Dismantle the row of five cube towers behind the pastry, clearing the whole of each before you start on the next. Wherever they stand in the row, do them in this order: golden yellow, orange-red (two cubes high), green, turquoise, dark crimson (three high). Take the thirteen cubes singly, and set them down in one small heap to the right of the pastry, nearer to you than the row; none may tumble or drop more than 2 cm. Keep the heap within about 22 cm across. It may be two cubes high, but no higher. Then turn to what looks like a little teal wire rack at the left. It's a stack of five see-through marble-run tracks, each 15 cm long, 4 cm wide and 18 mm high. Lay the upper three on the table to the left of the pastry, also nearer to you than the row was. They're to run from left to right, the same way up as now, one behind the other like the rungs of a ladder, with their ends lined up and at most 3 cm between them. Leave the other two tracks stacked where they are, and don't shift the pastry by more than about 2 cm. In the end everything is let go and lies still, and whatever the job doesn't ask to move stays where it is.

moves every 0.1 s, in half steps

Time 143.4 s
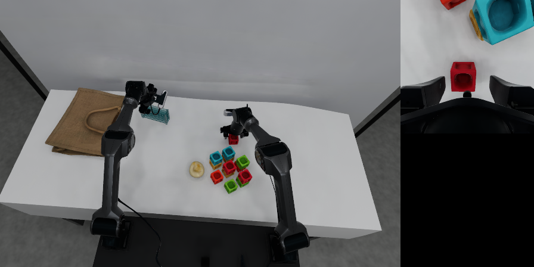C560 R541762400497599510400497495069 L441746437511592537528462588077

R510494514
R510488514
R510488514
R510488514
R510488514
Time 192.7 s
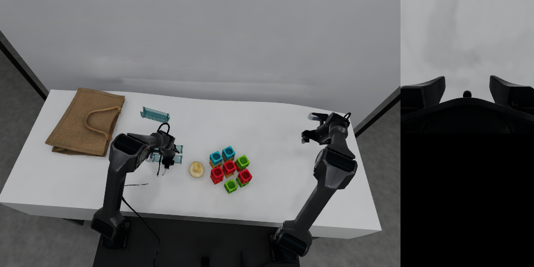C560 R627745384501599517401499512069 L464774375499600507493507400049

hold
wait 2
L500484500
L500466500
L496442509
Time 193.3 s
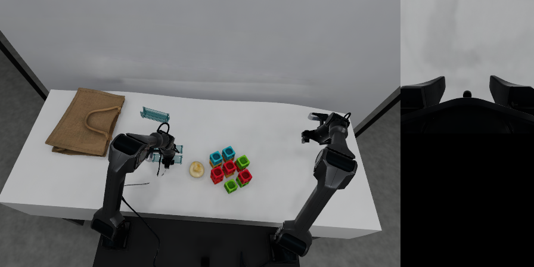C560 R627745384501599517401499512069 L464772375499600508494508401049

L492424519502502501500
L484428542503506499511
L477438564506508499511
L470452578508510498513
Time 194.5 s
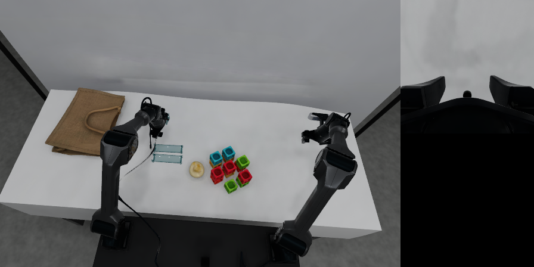C560 R627745384501599517401499512069 L453757411504597524477524406067

L471488581508512495500
L472488575508510495500
L476490566505508496500
L484492542502506497500
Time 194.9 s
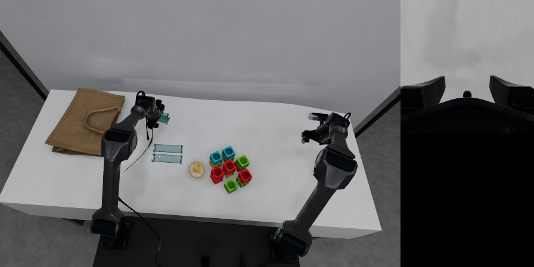C560 R627745384501599517401499512069 L448757422507596528473528408067

L487494535
L488494533
L490492529
L491492525
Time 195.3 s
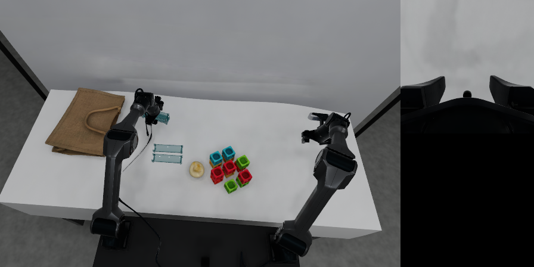C560 R627745384501599517401499512069 L447758428507596528471528408067

L490492522
L491494521
L493494514
L494496513
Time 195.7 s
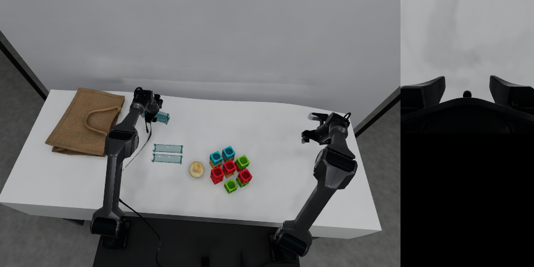C560 R627745384501599517401499512069 L446758431507596527472528408067

L493496514
L495498516
L495496511
L497494505
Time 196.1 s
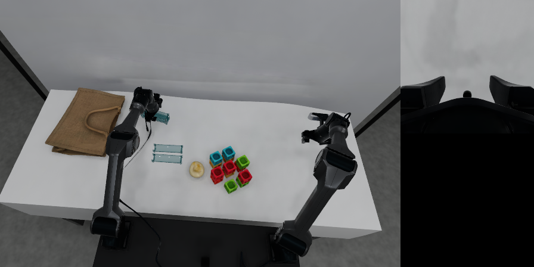C560 R627745384501599517401499512069 L445759432507596527472528408067

L499490502
L499488502
L499490502
L499490502
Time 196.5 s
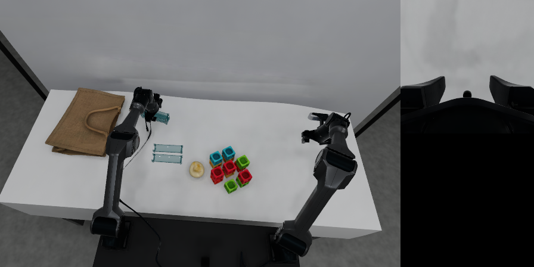C560 R627745384501599517401499512069 L445759432507596527472528408067

L498490503
L498490503
L499494502
hold
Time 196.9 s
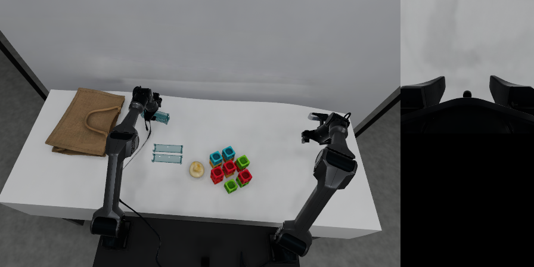C560 R627745384501599517401499512069 L445758433508596527472528408067

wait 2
L501512503
L502524504499500502500
L503532507496500502500
L502528504
L500526500
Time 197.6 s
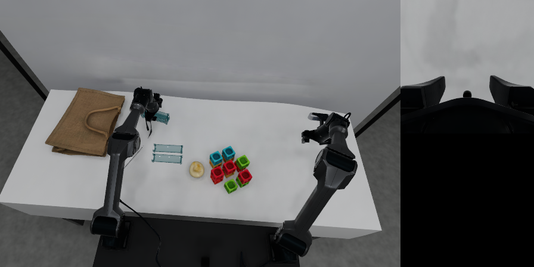C560 R627745384501599517401499512069 L445762434508596526471528408067

L498524499
L499522502
L499524504496498502500
L499518504
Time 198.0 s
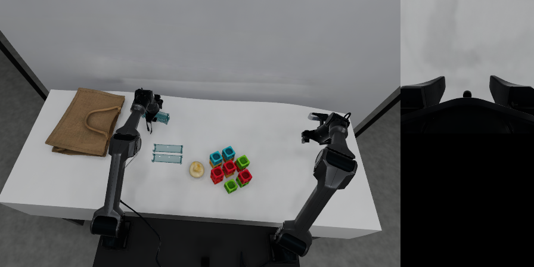C560 R627745384501599517401499512069 L445764435508596526471527408067

L499518502
L498520499
L498516499
L498512499
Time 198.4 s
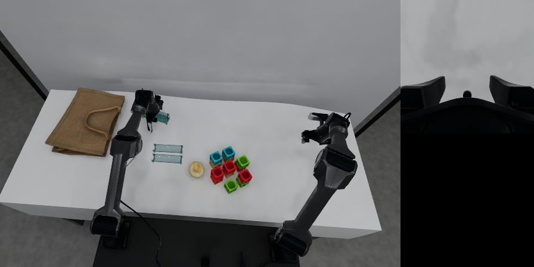C560 R627745384501599517401499512069 L445766434508597524471525408067

L498508499
L498508499
L498508499
L498508499
L498506499
hold
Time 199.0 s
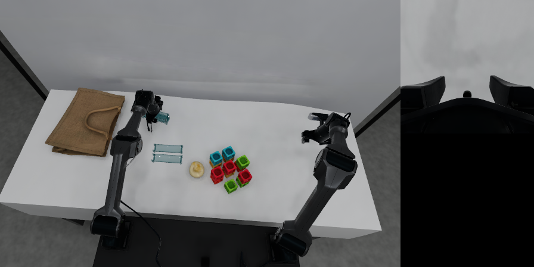C560 R627745384501599517401499512069 L445767434507597524472525407067

hold
hold
hold
L503500499500502500466
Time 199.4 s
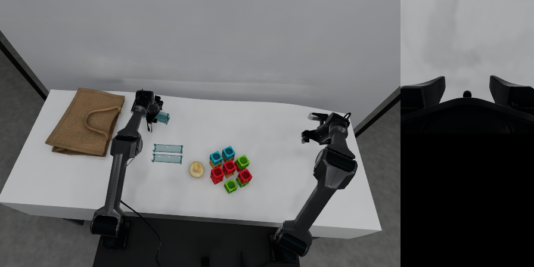C560 R627745384501599517401499512069 L445767434507597524472525407060

L500500500500502500466
L500500500500500500481
L500500500500500500495
L500500500500500500495
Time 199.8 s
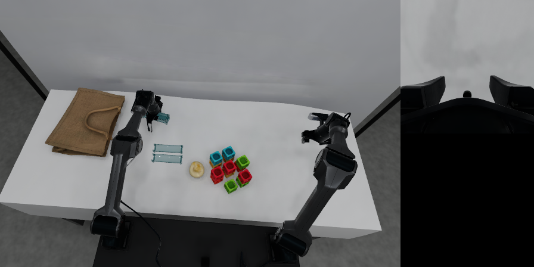C560 R627745384501599517401499512069 L445767434507597524472525407038

hold
L500500500500500500506
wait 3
L500498500
L499494497
L499488497
L499482494
L498476496
L498468496
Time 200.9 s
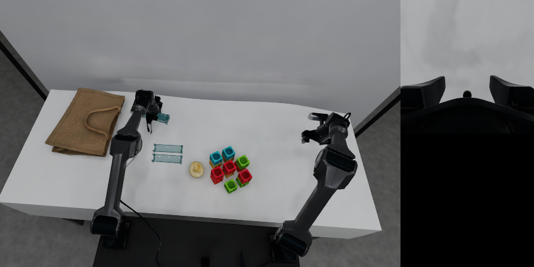C560 R627745384501599517401499512069 L445766433507597522472523407038

L497460498
L498458496
L498468499
L499478502
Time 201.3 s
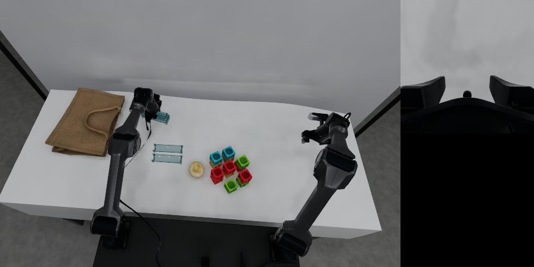C560 R627745384501599517401499512069 L445761432507597522472523407038

L498488503
L498492503
L498492503
L499490504
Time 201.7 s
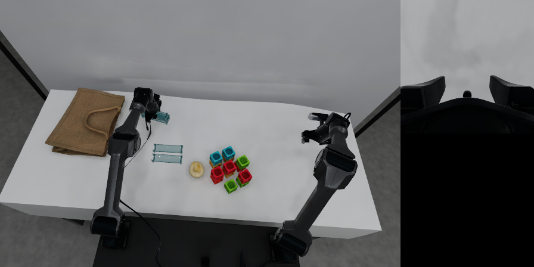C560 R627745384501599517401499512069 L445761432507597522472523407038

L499490504
L499492504
L501496503
hold
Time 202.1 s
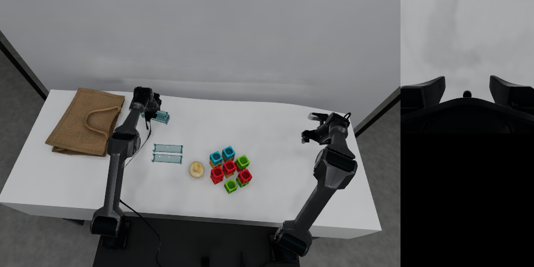C560 R627745384501599517401499512069 L445760432507597524472525407038

hold
hold
L500486488
L503470478
L514466457
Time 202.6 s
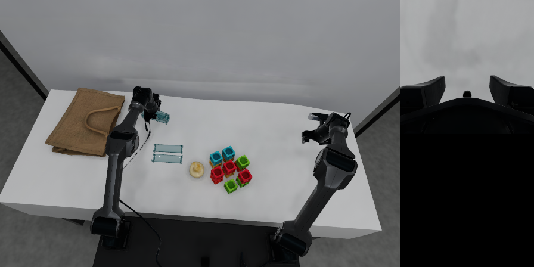C560 R627745384501599517401499512069 L444758429507597523472524407038

L525470440500498500500
L534484429497496501500
L539496425496496499500
L536502423494494501500
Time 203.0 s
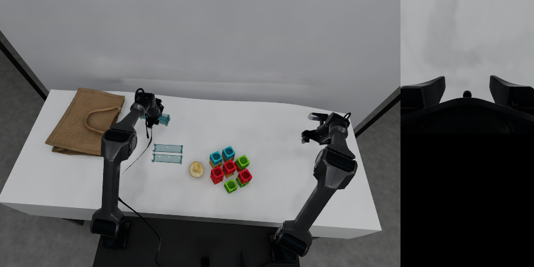C560 R627745384501599517401499512069 L449754417506598521473522406038

L533504421494492501500
L528506420494490501500
L528508420493490500500
L524510420493490500500
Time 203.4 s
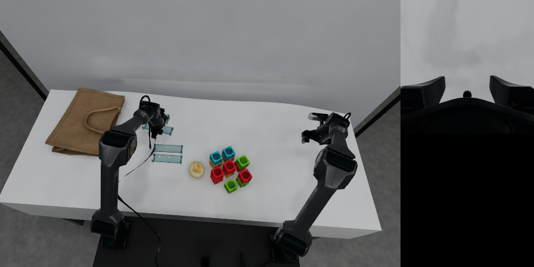C560 R627745384501599517401499512069 L454755404504598517478518404038

L523510417492490502500
L521510416492490502500
L520512418492488502500
L520512418490488501500
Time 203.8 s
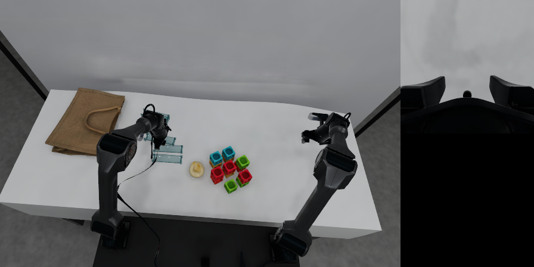C560 R627745384501599517401499512069 L457756390503599513483513402038

L519514417490488501500
L517516416490490501500
L517520416492490502500
L518524418493492500500
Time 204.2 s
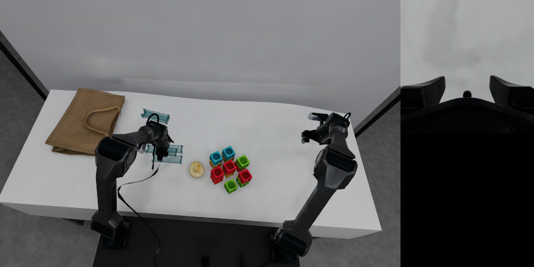C560 R627745384501599517401499512069 L460758376501600508489508401038

L517528423493492500500
L514532435493492500500
L513536444494492501500
L510538456496494499500
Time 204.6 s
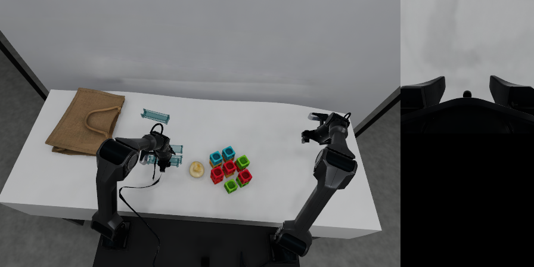C560 R627745384501599517401499512069 L462762365501600506492506400038

L507540464
L503542473
L501542479
L501534484494498501500
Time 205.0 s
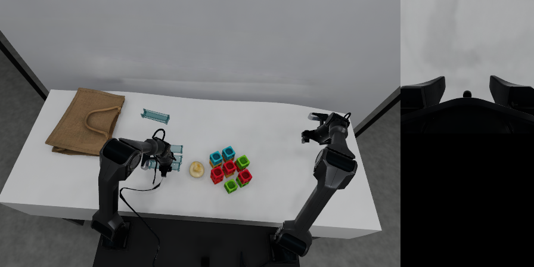C560 R627745384501599517401499512069 L463767363502600506493506400038

L499530487494498501500
L498530489494498501500
L498528489495498504500
L498528489495498504500
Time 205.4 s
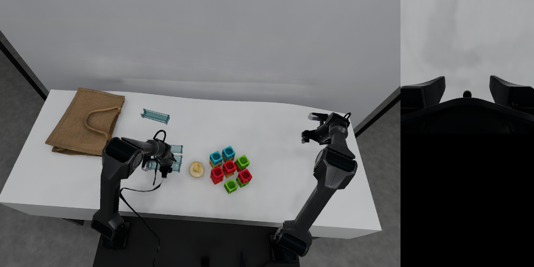C560 R627745384501599517401499512069 L463770362502600506493506400038

L498528489
L497522491
L498522492
L498522492
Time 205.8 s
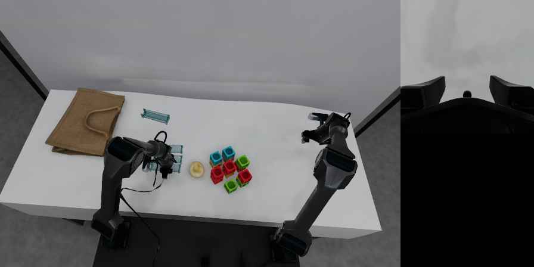C560 R627745384501599517401499512069 L463772362502600506494506400038

L497520491
L497514491
L498512492
L497512491
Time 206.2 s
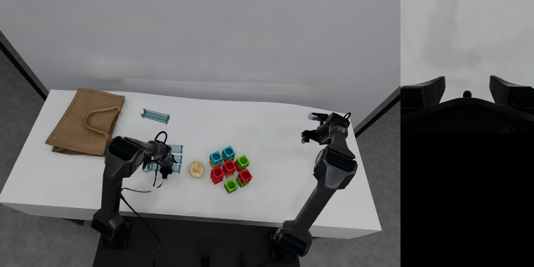C560 R627745384501599517401499512069 L463773362501600506494506400038

L497512491496500502514
L498510492497500501511
L499508494497500501505
L499504497
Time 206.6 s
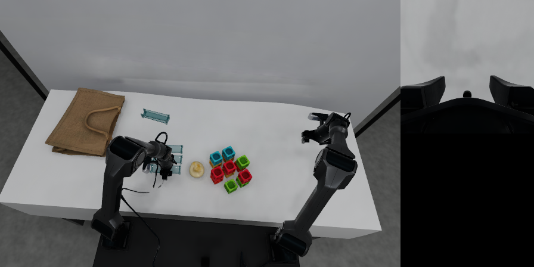C560 R627745384501599517401499512069 L463774361501600505494505400049

L499502497
hold
hold
L500474500
L500448500
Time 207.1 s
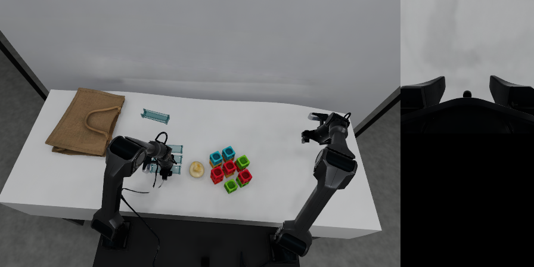C560 R627745384501599517401499512069 L463773361501600505494505400049

L488416500498500503505
L475396498496500507505
L458400499493500510508
L446410503495500511506
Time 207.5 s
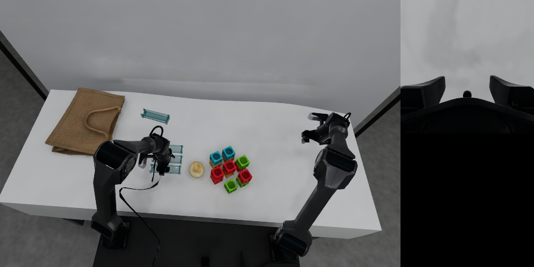C560 R627745384501599517401499512069 L460758361498600503494503400057

L435430505496500509500
L433442507497500508500
L453462505498502506500
L475476502
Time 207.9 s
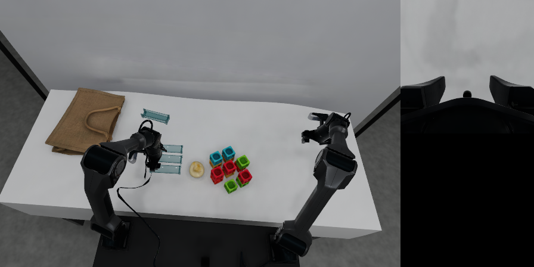C560 R627745384501599517401499512069 L451751361495600500495500400059

L488486504
L494488506
L494488506
L494488506
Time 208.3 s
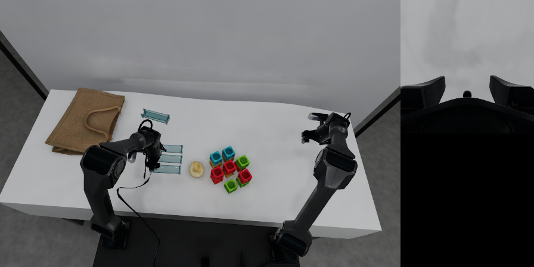C560 R627745384501599517401499512069 L451750362494600500494500400059

L495490504
L498494503
hold
hold
